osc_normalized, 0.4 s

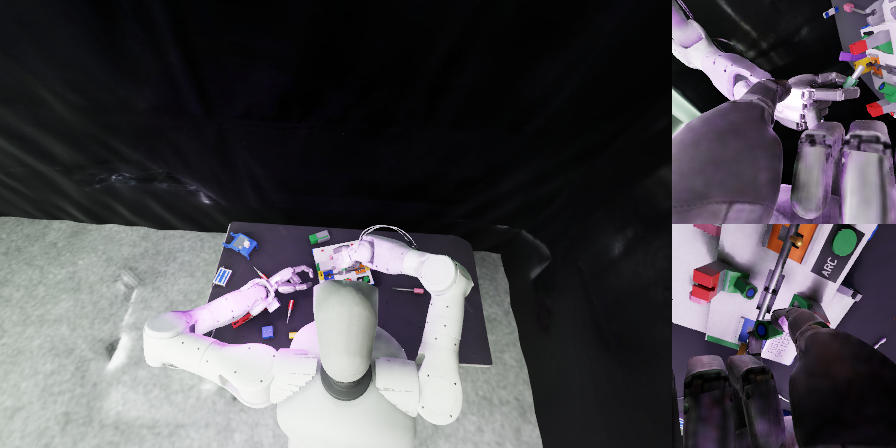R 462 15 126, 24 -8 -97, -8 -99 6, 18, tips -37 -82 197, -34 -106 195, -18 -75 99, 1 -78 91, 19 -87 80. L 363 141 196, -6 -98 -16, 95 0 -32, 29, tips -44 77 197, -42 113 197, -17 75 101, 3 76 93, 21 82 84. Camera -86 36 1324, 53 2 -85, 8 -100 2

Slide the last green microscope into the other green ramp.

[0.040, -0.009, -0.072, -0.066, 0.042, 0.047, 0.80, 0.000, 0.000, 0.000, 0.000, 0.000, 0.000, 0.000, 0.000, 0.000, 0.000, 0.000, 0.000, 0.000, 0.000, 0.000, 0.000, 0.000, 0.000, 0.000, 0.000, 0.000, 0.35, 0.000, 0.000, 0.000, 0.000, 0.000, 0.000, 0.000, 0.000, 0.000, 0.000, 0.000, 0.000, 0.000, 0.000, 0.000]
